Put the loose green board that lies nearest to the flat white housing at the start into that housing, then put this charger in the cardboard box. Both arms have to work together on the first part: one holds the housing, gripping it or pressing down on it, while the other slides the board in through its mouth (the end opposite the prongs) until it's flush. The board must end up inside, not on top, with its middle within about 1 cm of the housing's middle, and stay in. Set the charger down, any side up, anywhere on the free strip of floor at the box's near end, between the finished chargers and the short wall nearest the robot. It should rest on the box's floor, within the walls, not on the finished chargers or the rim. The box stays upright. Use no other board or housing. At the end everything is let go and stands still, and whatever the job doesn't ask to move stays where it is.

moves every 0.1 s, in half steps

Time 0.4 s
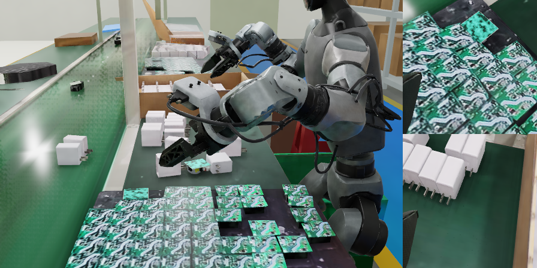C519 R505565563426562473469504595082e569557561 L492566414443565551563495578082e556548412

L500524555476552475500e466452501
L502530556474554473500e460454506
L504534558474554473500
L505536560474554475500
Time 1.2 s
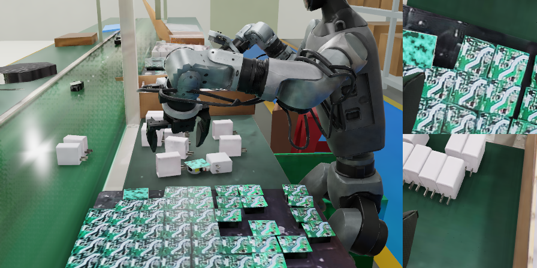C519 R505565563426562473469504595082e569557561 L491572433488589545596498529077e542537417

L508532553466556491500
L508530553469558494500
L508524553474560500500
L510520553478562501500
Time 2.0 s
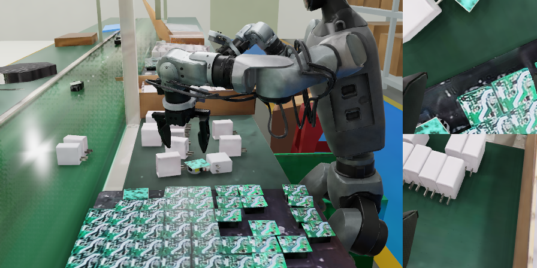C519 R505565563426562473469504595082e569557561 L495580453512598517589497455073e533535426

L510508557492566511495e481486523
L508508557492566513500e479482525
L510510557494564511500
L517516560495562509500
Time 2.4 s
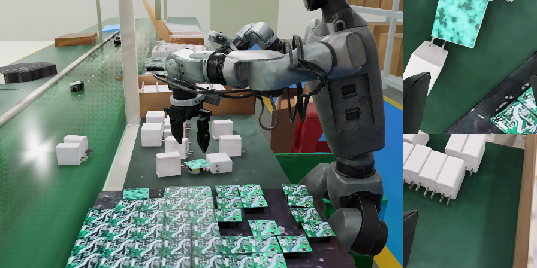C519 R505565563426562473469504595082e569557561 L497582461511599507569498428070e530534429

L509508549495552511500
L504502542496544513500
L498498527499528508500e490482516
L494494515501514506500e493482509
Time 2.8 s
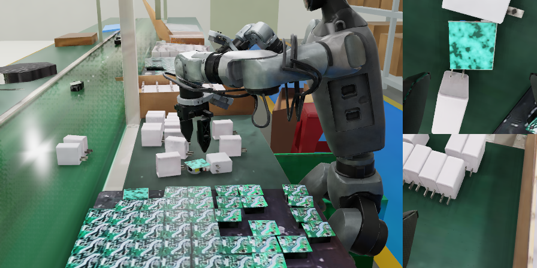C519 R505565563426562473469504595082e569557561 L499584468508600502547498412070e528534433

L495494505
L497496505
L495494505
L495492505
L495492507
L495492507
L495492507
L495492507
L495492507
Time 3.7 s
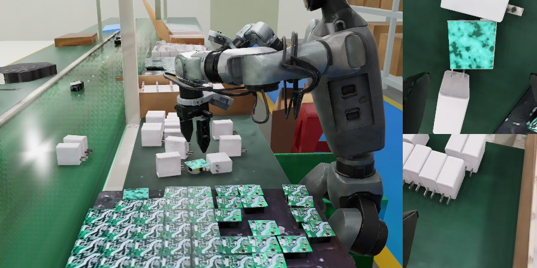C519 R505565563426562473469504595082e569557561 L499585468508600502546498411070e528533433

L497492507
L497494505
L499496504
hold
hold
L498498502
L498498502
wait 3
L492512503500500502493
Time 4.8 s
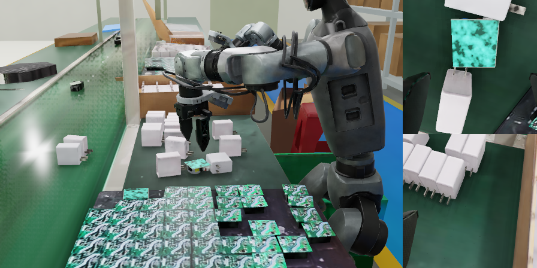C519 R505565563426562473469504595082e569557561 L499584468507600503546499411070e528533433

L488524504500498502493
L486542502498498502493
L487556496
L493558495
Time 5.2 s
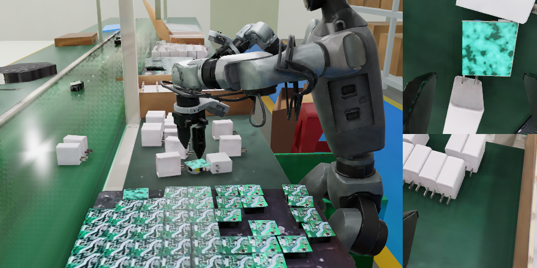C519 R505565563426562473469504595082e569557561 L497591470507600505547501412060e527536436

L495554493e496512513
L499542492e497506508
L501536492
L501522494498500498473
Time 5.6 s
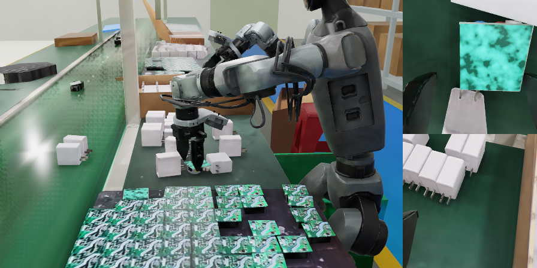C519 R505565563426562473469504595082e569557561 L496596469506600504547501412060e526537437

L501514494498502498473
L501508494498502498484
L503506495498502500492
L503506495498500500492
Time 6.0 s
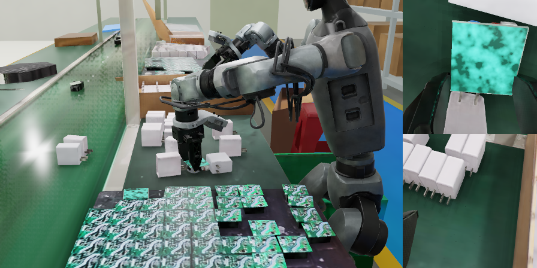C519 R505565563426562473469504595082e569557561 L496597469507600504547501412042e526538438

L503506495498500500492
L501506496
L501506496
L503506493
L503506495
L503488495
L501470494
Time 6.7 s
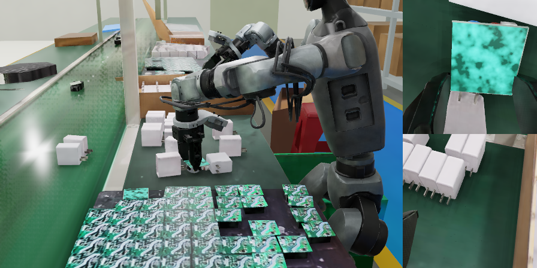C519 R505565563426562473469504595082e569557561 L496596469506600504547501412041e526537437

L501448496
L502438500
L504440499
L504446499
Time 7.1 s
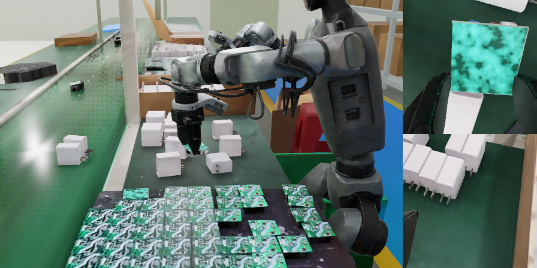C519 R505565563426562473469504595082e569557561 L496586469505600504547501411041e526532436

L504466497
L504484497e500482500
L504498497e500488500
L503502495
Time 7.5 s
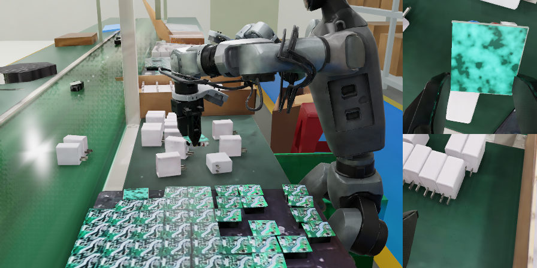C519 R505565563426562473469504595082e569557561 L496583469506600503546500411041e527529436

L503506495
L502502498
hold
hold
hold
L502502498
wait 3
L514500514500494500490
L526500529500488500490
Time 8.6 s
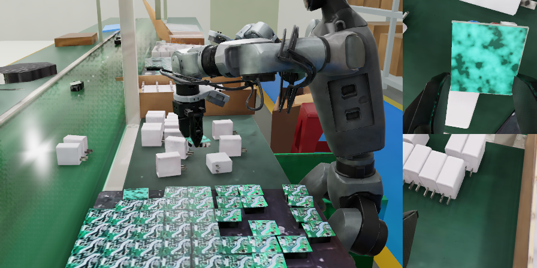C519 R505565563426562473469504595082e569557561 L497583470506600503548500412041e527529436

L543500548500482500490
L551500557500478500490
L541500545500482500490
L543502546498482500490
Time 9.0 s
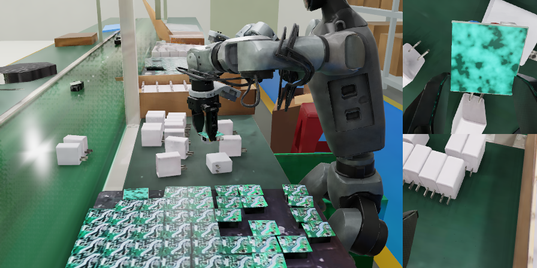C519 R505565563426562473469504595082e569557561 L505583478506600504558500418041e526528437

L544500550500480500490e488486532
L541500549500484500490e489484534
L545502544498480498490
L550506549498478498490
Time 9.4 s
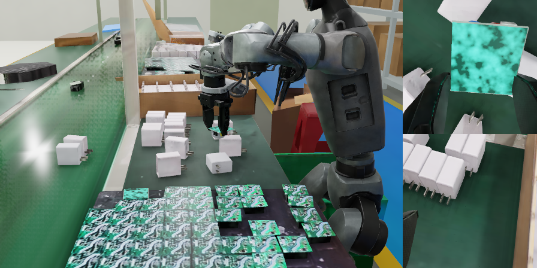C519 R505565563426562473469504595082e569557561 L513583487506600504566500424041e524526443

L543502544500480500490
L541498547500480502490
L544496552500478502490
L542498551500482502490
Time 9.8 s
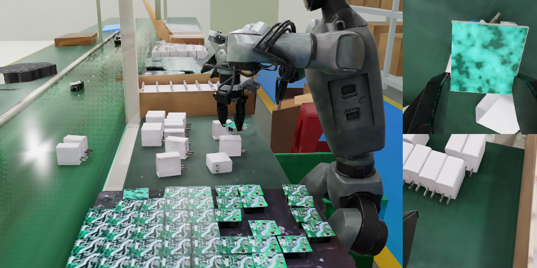C519 R505565563426562473469504595082e569557561 L521583497506600505573499431041e522528453

L537498547500478502490
L540502553502476502490
L535502544502480500490
L525514533502480500490
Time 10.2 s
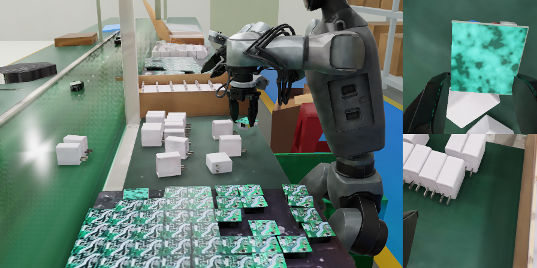C519 R505565563426562473469504595082e569557561 L528584504505600505580499440041e523531464

L518524530500482502490
L518522526502488500490
L504526514500490502490
L499530506502494502490
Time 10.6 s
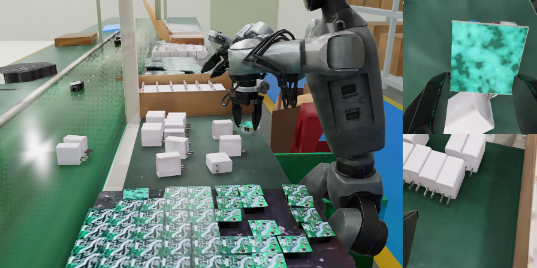C519 R505565563426562473469504595082e569557561 L532588507505600505584498446041e524536468

L501536506
L497526507503498504490
L495520507
L497518507
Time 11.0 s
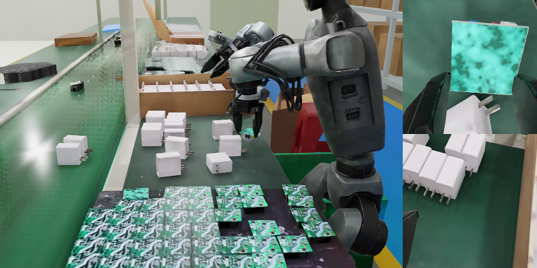C519 R505565563426562473469504595082e569557561 L532593508505600505585498448041e525539468

L497520505
L497520507e501502504
L499516506e501498504
L507516503
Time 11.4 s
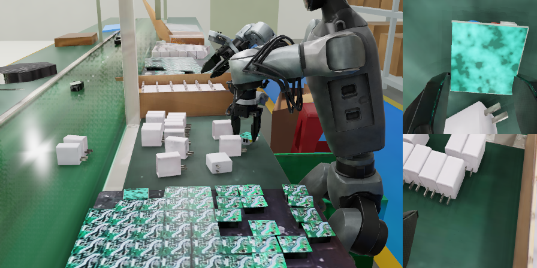C519 R505565563426562473469504595082e569557561 L531595508503600506585500448041e525540468

L505516503
L503512504
L503506504
L503502504
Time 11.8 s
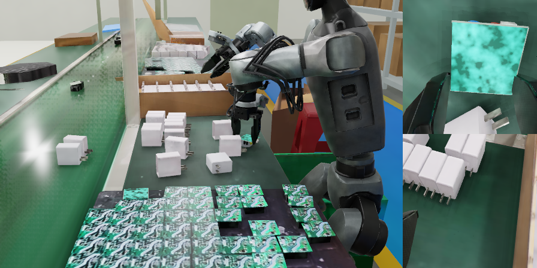C519 R505565563426562473469504595082e569557561 L531597508503600506585500448041e525541468

L503502504
L505502503
L505502503
L503502504
L505502503
L505502503
L505502503
L503502504
L505502503
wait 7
R510506486500494500500 L498500500500500500519
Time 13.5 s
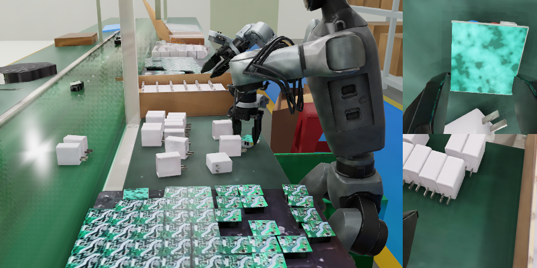C519 R505565563426562473469504595082e570558561 L531597508504600506585499447043e525541469

R520510473500486502500 L498500500500500500519
R534514453501476504500 L498482500500500500513
R540512442501470508500 L498466500
R545512433499466508494e555516492 L497448496502496500500
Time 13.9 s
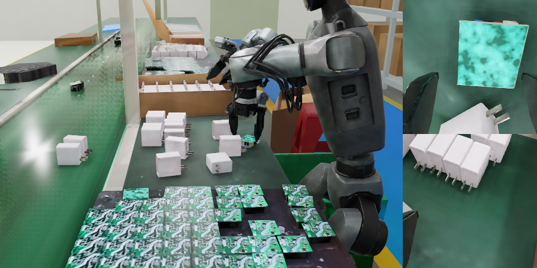C519 R511569556430562464458504590081e576561559 L531594509503600507585501447058e525539468

R544512429499466510494e557512492 L496440488503492495500
R544512427499466508495 L490444471509482493500
R542512427499466510500 L484452460517474490505
R543516431499470508500 L476468443524462486509e489504398
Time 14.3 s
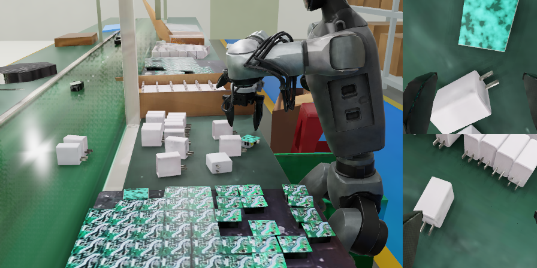C519 R520572544436559452442503581075e585563557 L528586503505599513591501458062e523536460

R545520431499472506500 L469476436531458488507e503510378
R545522431499474506500e554502480 L467484428534454487506
R545522431499474506500e556496484 L470488434539456490500
R542522429499474506495 L464488434540454496500
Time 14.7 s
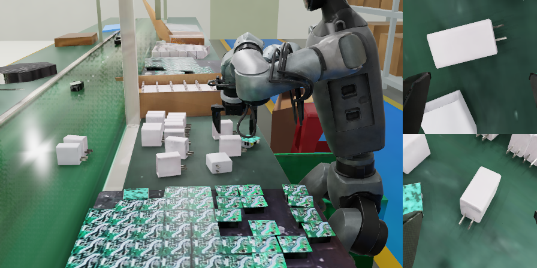C519 R528577534442558443431502573074e595564553 L522585489506594533599498488069e527540437

R540520428497474507495 L461488437540456500500
R542520429497474505495 L459488439541456504500e584498395
R541522433499476504500 L455488442539458506500e590488410
R536518442499478504500 L461486455536464509500
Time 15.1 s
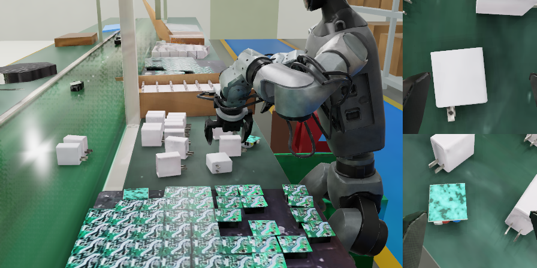C519 R534581523449556435422502563069e602563549 L516586476494586551599498516069e541541419

R531516449499482504500 L465486465532470510500
R519508467499488504500 L475486481522482509500
R509502480498494502500 L483486494511492506500
R503498492 L490488503505498503500
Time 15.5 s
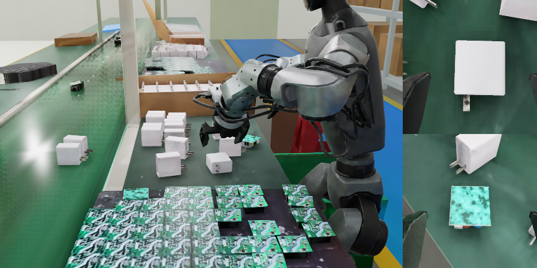C519 R537583519452555432418500558069e605563547 L512585473485579559597499525069e548540414

R503500493 L496496499
R503500493
R503500493
R503500493
R503500493
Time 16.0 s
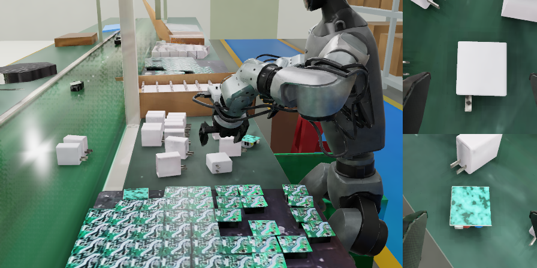C519 R537583519452555432418500558069e605563547 L512584473485579559597499526069e548540414

R503500493
R503498495
hold
hold
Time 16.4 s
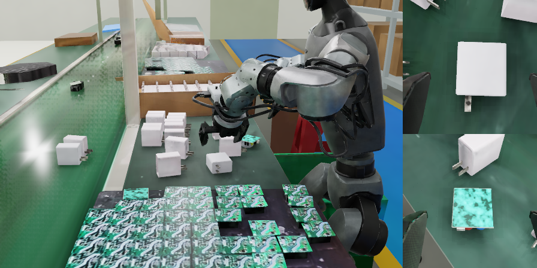C519 R537582518452555431418500557069e605563547 L512584473485579559597499526069e548540414

hold
hold
R497514496 L500514500
R495528493 L500528502
R492548489500502500492 L501546506500502502495
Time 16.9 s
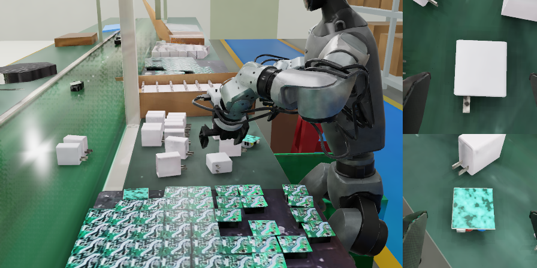C519 R537584518452554431418500557069e605563546 L512586473485579560596498527069e548540414

R492554487500502498492 L499552506500502502495
R494542489 L499538504
R495536491 L498532502
R495530491 L500532502
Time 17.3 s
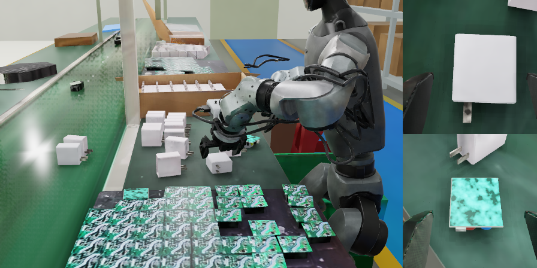C519 R536591516452555432419501558061e605564544 L512592473485579560596498526065e548544415

R495530491 L503534504
R497520492 L500522502
R495516495 L502518502
R495514495 L502518502
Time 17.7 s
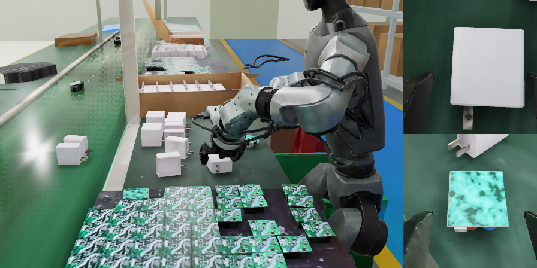C519 R535595515452555432419501558061e604565543 L512596473485579560596499527065e548546415

R495516493 L504518501
R497510494498500500472 L502512502500502500473
R499506496498500502472 L502508502500504500473
R500502498500500502484 L505506503500504500484
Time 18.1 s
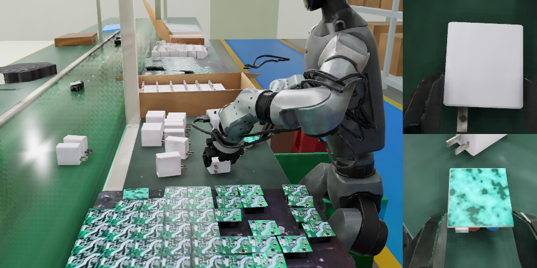C519 R535597514451555432419501559041e604566543 L512598473485579560596498526049e548547416

R500502498500500500493 L505506503498502500490
R500500498500500500493 L505504503498502500490
R500500498500500500493 L505504503498502500490
L505504503
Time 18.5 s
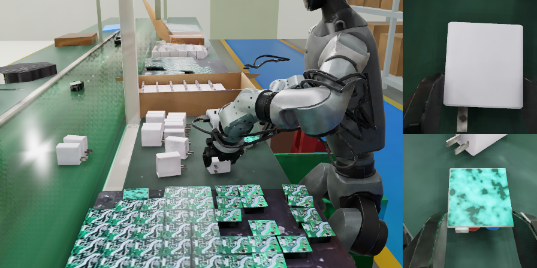C519 R535597514451555432419500559041e604566543 L512598473485579560597499526049e548547416

L505504503
L505504503
L505504503
R500496498 L504500501
R500492498 L504496501
R500488498 L504492501
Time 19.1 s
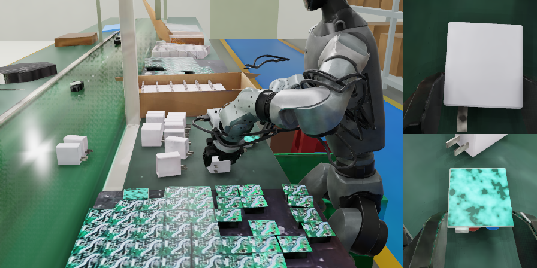C519 R535597514451555432419500559041e604566543 L512598474484579559597500526049e548547416

R500486498 L504488501
R500490500 L502488500
R500494502 L500490500
R501496504 L498492500
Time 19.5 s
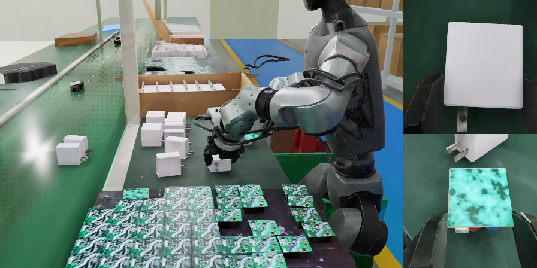C519 R534595514450555433420500559041e604566543 L512597474485580559597500525049e548547416

R501496504 L498494500
L498494500
L498494500
L498494500
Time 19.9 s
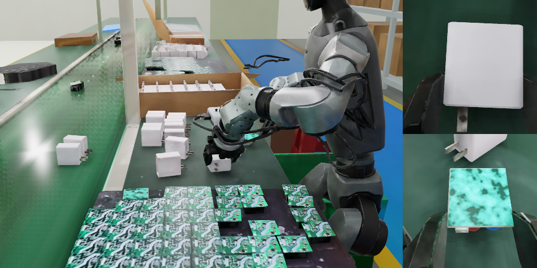C519 R534595514450555433420500559041e604566543 L512597474485579559597500525049e548547416

R500498502500498500504 L498496500
R500498500500498500490
hold
R500500500498500500504
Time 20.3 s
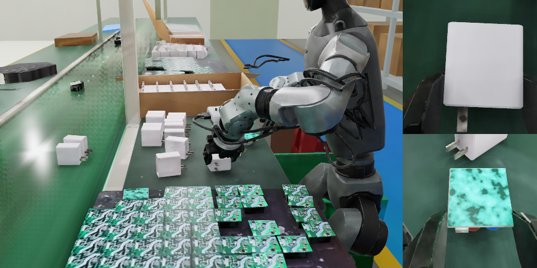C519 R535595515451555433419500559041e604565543 L512597474485579559597500525049e548547416

hold
R505498491498490500500 L517498504502508500490
R512500486500482500490 L533498507502518500490
R521500475500468500490 L558500512500532500490
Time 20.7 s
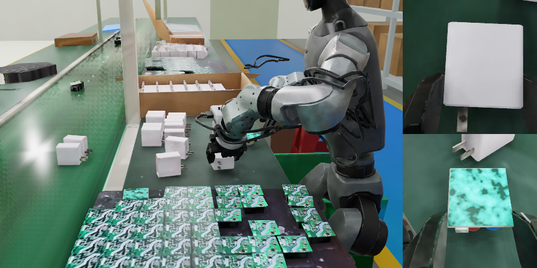C519 R536595513455555430416500554041e603565544 L515596474489579561598499520049e549546415

R527500466498460500504 L571504516500540502490
R527500464498460498500 L577504515498542502490
R523502464498466498500 L573504516500540500490
R518502471498474498490 L559504514498532500490
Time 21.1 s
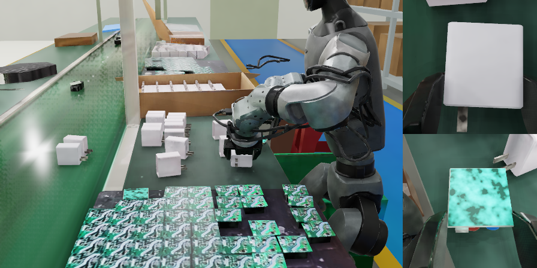C519 R540595508471555422406500534041e600565547 L526596477502578562600500498049e550544414

R512504472498480498490 L550506511498526500490
R506504473500484500504 L544508508498522500490
R504504473500486500500 L539508506500520500490
R503506481502490500500 L531508504500516498490
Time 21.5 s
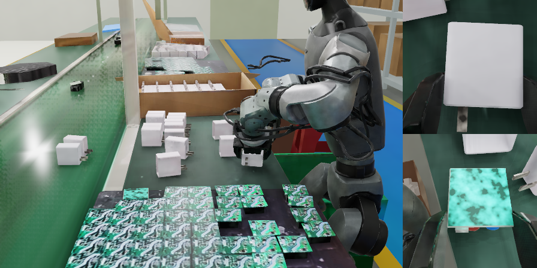C519 R541595503478554419403500526041e597566548 L532596479509578562599500486049e551544414

R501506482500494498490 L523510505498512498490
R498506484 L519510503498510498490
R497504482500498498504 L517512506500508500490
R496504484 L517512504500508500490
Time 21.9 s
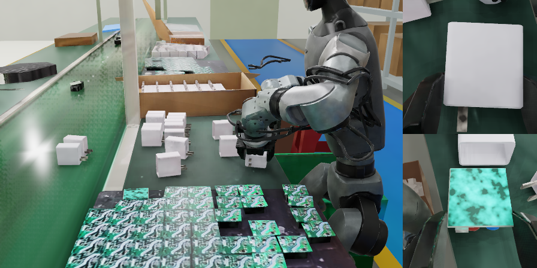C519 R541595501481555418403501523041e596567547 L534597479512579561598500481049e550545414

R496504484 L513512508500506500490
R496502484500498502490 L511514506
R496502488 L509512505
R497500492500498502504 L506508501
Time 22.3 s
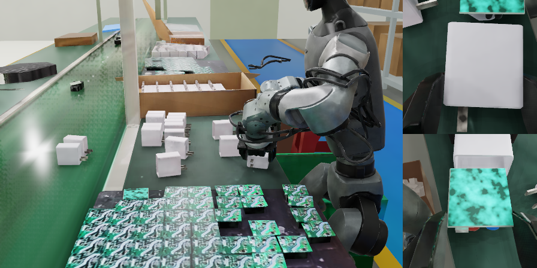C519 R541596499482555418403501522041e595568547 L536598480513578561598500479049e550546414

R497500496 L506508499
L506508499
R497500496500500500490 L506508499
L506508499
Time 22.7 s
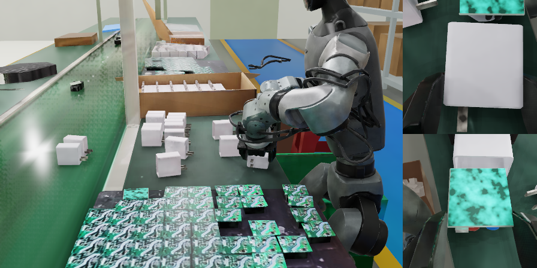C519 R540596499482555418403501522041e595568547 L536598480513578561598500479049e550546414

R498500498500500500504 L506508499
L506508499
R497498496 L506508499
R497498496498500502490 L506508499
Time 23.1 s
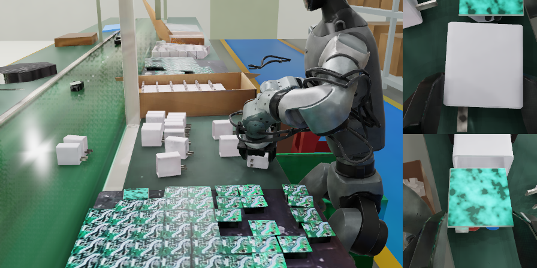C519 R540596499482555419403502523041e594568547 L536598480513578561598500478049e550546415

L506508499
R497498496500498502504 L506508499
L506508499
L506508499
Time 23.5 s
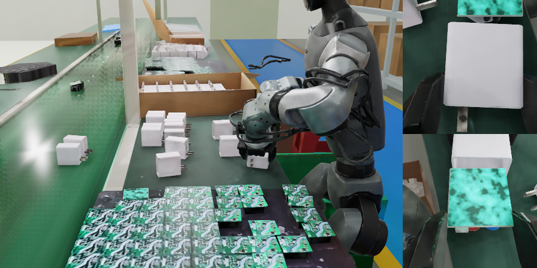C519 R540596499482555419403501523041e594568547 L536598480513578561598500478049e550546415

L506508499
R500498498500500502490 L506508499
R500500498500500502504 L506506499
L506506499
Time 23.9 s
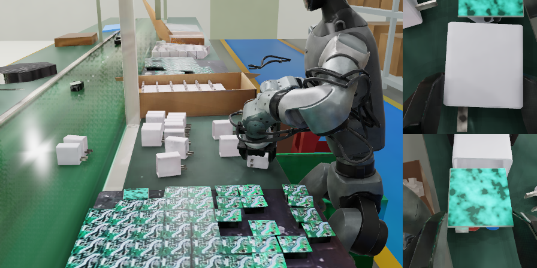C519 R540596499482555419402501522041e594568547 L536598480513578561598500478049e550546415

L506508499
R500500500498500500490 L506508499
R498500500 L506508499
R496500501498502500504 L506508499
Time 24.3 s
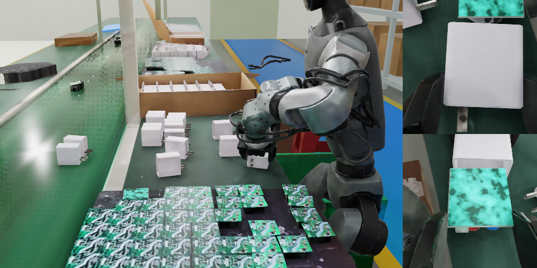C519 R540596499482555419402500522041e594568547 L536598480513578561598500478049e550546415

R494498501 L506506499
R492496499 L506506499
R493498495500502498490 L506506499
R493498491500502498504 L506508499
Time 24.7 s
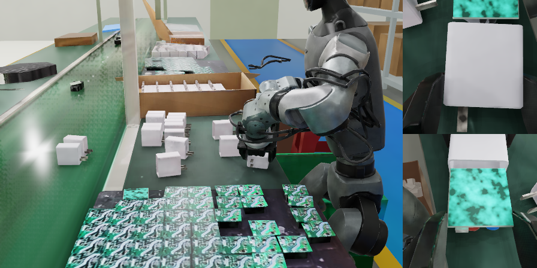C519 R539596498481555419403501523041e594569546 L536598480513578561598500478049e550546415

R496500486 L506508499
R496500486 L506506499
R496500486500500500490 L506506499
R496498486 L506508499
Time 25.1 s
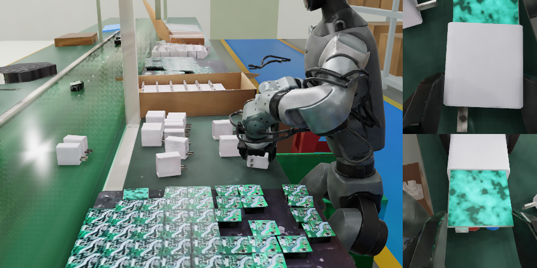C519 R539596496482555418403501523041e593569546 L536598480513578561598500478049e550546415

R497498490500500500504 L506508499
R499498496 L506506499
R498498498 L506506499
L506508499
